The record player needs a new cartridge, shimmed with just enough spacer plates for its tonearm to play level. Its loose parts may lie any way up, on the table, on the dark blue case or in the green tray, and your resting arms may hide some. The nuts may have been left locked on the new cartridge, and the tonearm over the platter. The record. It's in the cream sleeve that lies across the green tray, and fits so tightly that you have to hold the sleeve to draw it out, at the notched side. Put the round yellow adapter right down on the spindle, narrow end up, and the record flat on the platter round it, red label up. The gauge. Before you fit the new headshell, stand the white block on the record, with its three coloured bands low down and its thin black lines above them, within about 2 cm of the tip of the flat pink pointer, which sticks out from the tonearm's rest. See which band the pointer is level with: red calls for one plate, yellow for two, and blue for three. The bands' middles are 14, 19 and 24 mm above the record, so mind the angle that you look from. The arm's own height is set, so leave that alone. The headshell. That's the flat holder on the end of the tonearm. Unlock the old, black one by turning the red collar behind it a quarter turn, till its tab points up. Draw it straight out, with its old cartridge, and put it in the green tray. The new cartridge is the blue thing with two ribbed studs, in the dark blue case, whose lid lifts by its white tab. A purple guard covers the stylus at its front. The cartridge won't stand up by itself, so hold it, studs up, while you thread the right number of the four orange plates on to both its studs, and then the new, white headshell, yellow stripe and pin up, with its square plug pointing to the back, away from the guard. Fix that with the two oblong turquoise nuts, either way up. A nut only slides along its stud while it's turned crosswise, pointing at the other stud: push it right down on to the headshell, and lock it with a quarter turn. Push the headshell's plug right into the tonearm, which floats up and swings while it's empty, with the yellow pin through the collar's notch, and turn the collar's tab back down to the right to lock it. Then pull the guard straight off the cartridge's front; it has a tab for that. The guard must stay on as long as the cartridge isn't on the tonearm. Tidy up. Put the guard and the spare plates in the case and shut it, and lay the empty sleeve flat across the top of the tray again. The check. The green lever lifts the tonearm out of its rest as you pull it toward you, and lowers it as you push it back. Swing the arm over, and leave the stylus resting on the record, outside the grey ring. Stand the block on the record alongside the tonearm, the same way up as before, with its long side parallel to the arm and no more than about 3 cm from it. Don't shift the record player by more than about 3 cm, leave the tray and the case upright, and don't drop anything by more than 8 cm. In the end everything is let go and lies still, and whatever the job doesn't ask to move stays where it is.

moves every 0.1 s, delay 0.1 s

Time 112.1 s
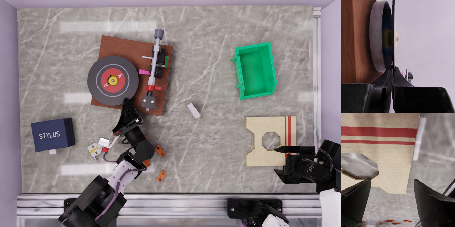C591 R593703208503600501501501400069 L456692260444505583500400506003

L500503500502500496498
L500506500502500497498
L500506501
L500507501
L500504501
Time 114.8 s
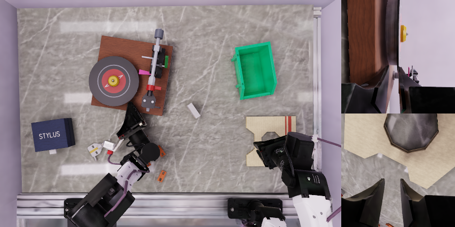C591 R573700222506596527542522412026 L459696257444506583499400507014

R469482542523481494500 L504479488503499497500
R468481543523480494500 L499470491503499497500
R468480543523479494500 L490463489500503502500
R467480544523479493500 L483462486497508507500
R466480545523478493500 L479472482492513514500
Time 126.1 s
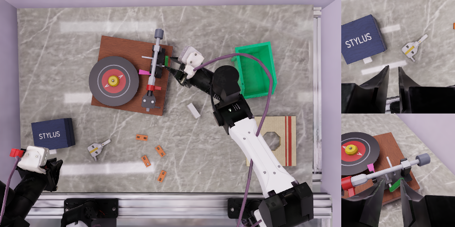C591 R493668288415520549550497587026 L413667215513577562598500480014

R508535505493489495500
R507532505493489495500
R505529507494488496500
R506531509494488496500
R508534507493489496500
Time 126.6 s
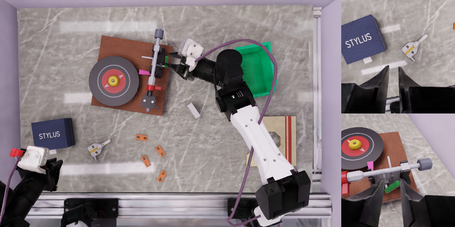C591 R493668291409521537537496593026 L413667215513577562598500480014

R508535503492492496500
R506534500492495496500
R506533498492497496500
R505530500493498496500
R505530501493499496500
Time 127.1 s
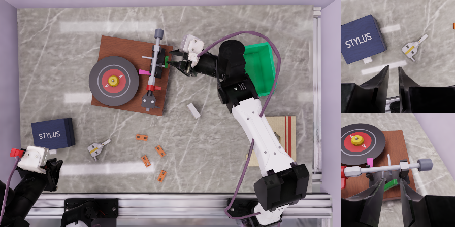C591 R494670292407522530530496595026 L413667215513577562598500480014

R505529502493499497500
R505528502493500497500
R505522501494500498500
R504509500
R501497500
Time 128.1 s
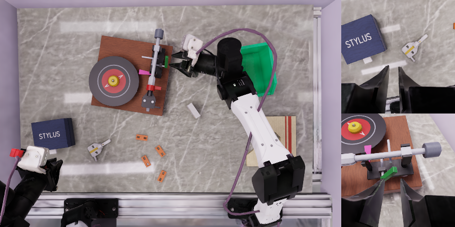C591 R496679292408527527529503596026 L413667215513577562598500480014

R499493500
R499493500
R499494500
R499494500
R496495500502500500508
R492497500502500500508
R490498501502500500506
R488499503
R485501503
R484506504
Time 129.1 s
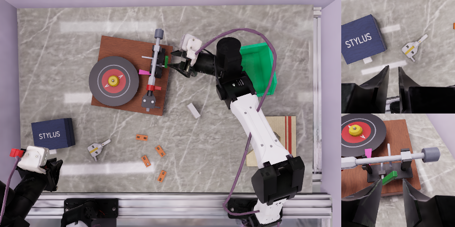C591 R494677293407526527528500596033 L413667215513577562598500480014

R486512505
R489518506497503499500
R493523505496503498500
R496527503494503498500
R497528501494503498500
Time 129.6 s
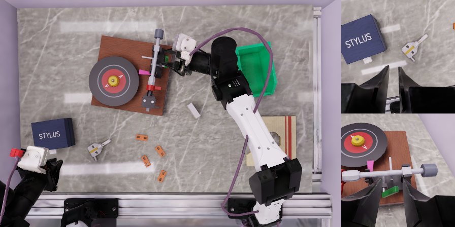C591 R490672293407523527527496596033 L413667215513577562598500480014

R497527499494503498500
R497525496494503498500
R497524492494503497500
R497524489494503497500
R498519487494503497500
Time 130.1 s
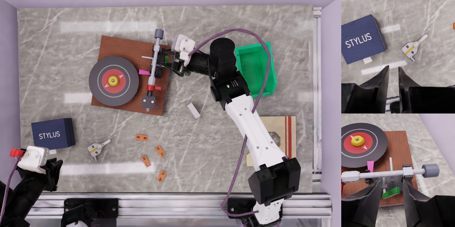C591 R489674292407523527527497596033 L413667215513577562598500480014

R498511486496503498500
R498507483495502498500
R497507480495501498500
R496509478494501499500
R496512479494501499500
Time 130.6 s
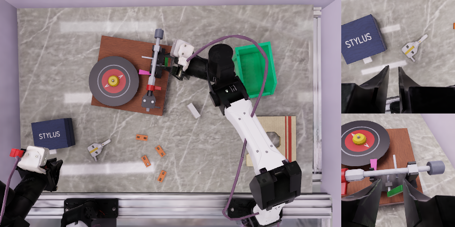C591 R489674290407524529529496596034 L413667215513577562598500480014

R496515480494501498500
R498513486495501498500
R499510488497502499500
R500508489498502499500
R500507489498503499500
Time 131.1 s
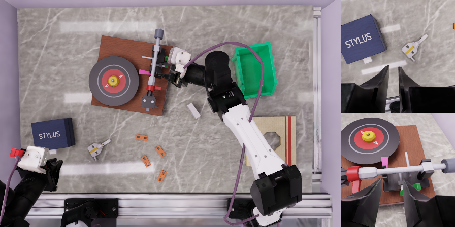C591 R488677284407525526527500596034 L413667215513577562598500480014

R499506492498503499500
R500505495498503499500
R501505496498503499500
R501506497498503499500
R501507497498503499500
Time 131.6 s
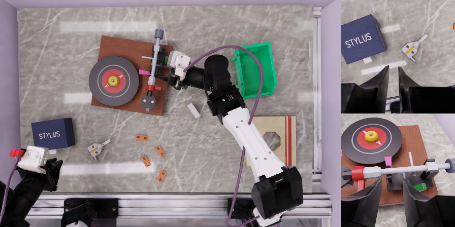C591 R487677283407525527528499596034 L413667215513577562598500480014

R501506497498502499500
R500503498
hold
hold
hold
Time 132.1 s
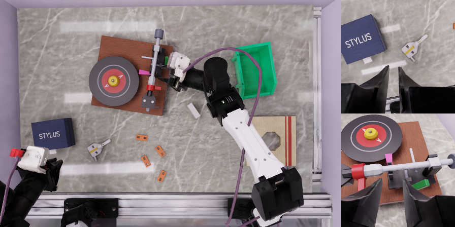C591 R488678282408527528530501596034 L413667215513577562598500480014

hold
hold
R500502499
R507501498
R515499497
R523496500500497500500
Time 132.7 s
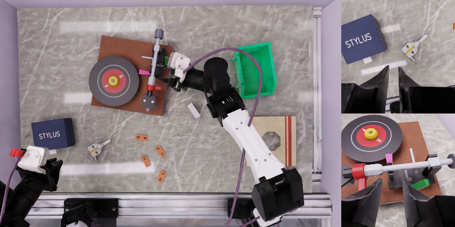C591 R488678281408527528530501595034 L413667215513577562598500480014

R528492504501494501500
R525494514501489502500
R519498519501486502500
R507499521501484503500
R502514515498484501500
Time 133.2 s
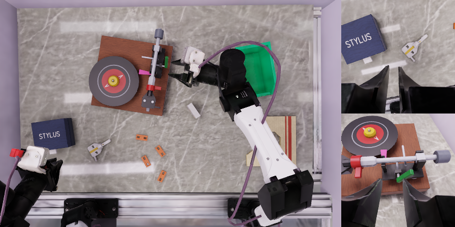C591 R495671286406523524524497597034 L413667215513577562598500480014

R502530508494486500500
R504532505492488499500
R506527506493490500500
R506521507495491500500
R506519508496491500500
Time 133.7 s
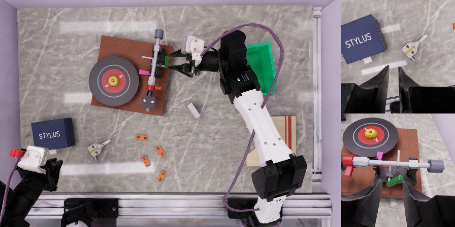C591 R495673290403522512512497599034 L413667215513577562598500480014

R506520507495491500500
R506522505494493500500
R506525501493495500500
R506525498493496500500
R505522499494497500500
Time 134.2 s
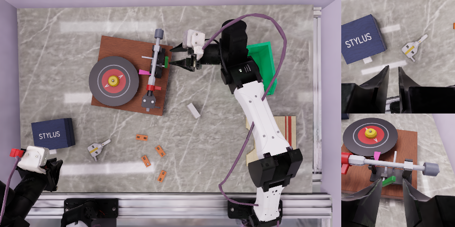C591 R495672293402521507506496600034 L413667215513577562598500480014

R505521500495497500500
R505521501495497500500
R505520501495498500500
R504514500496499500500
R502505499
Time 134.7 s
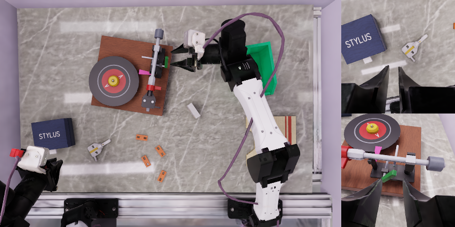C591 R496677293402522504504500600034 L413667215513577562598500480014

R499497499
R498495499
R498496499
R498496500
R498496500
R499496500
R499496500
R500496500
R499496500
R500497500
R496498501
R492500501
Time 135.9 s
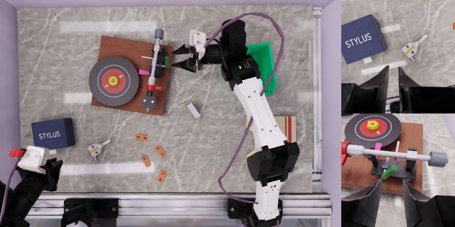C591 R497678293402521503503502600034 L413667215513577562598500480014

R488500501
R484502500
R481504500
R480506502
R483507504
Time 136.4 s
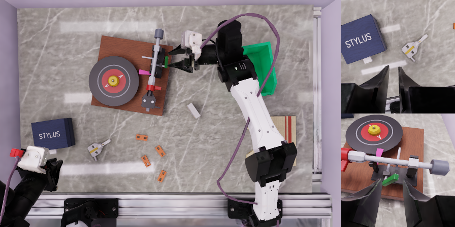C591 R492677292402520501501500600034 L413667215513577562598500480014

R485509506500502498500
R490512506499503498500
R494516504498503498500
R496518501497503498500
R497519499497503498500
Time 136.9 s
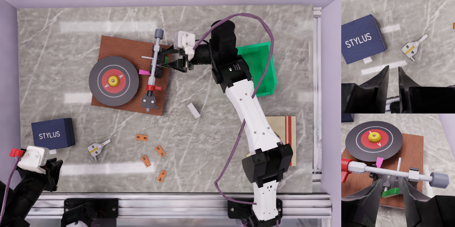C591 R489675292402519502501497600034 L413667215513577562598500480014

R497517496496503497500
R497510494497502498500
R496502493
R496496493
R497491492
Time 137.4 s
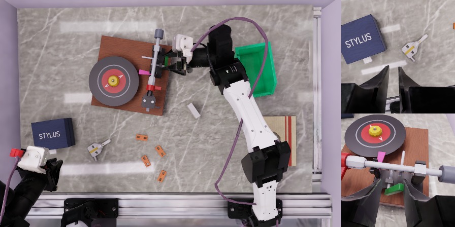C591 R489681291402521502502501600034 L413667215513577562598500480014

R496487490
R496487487
R496487486
R496488485
R495489485
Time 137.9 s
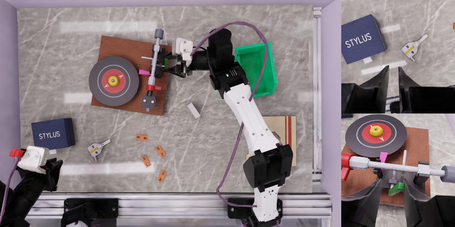C591 R488680289402521503503500600034 L413667215513577562598500480014

R496490488
R496491490
R496491491
R496491491
R496491491
R496491491
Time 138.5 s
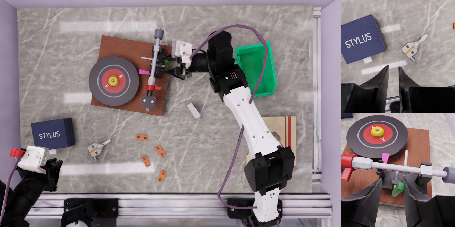C591 R488679288402521504504499600034 L413667215513577562598500480014

R496492491
R497492493
R497494494
R498496496
R499499497
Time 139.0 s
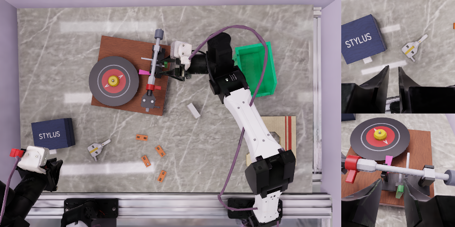C591 R488677286402522504505501600034 L413667215513577562598500480014

hold
R500502499
R500502499
R500502499
R500502499
R500502499
R500502499
R500502499
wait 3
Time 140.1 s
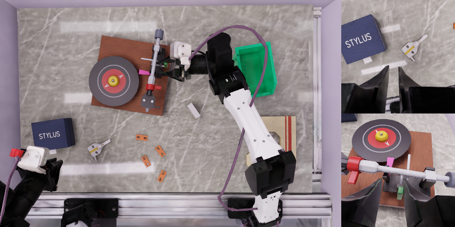C591 R487677285402521504504501600034 L413667215513577562598500480014

R500502498
R499503496
R498503494
R498504492
R498504490
R498505489
R497506489497501499500
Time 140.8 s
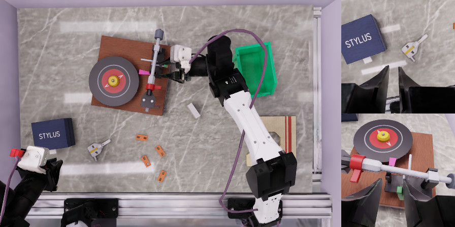C591 R487677283402520503503498600034 L413667215513577562598500480014

R497507491497501499500
R498506495497502499500
R498506498498502499500
R499505500498502499500
R499505500497502499500
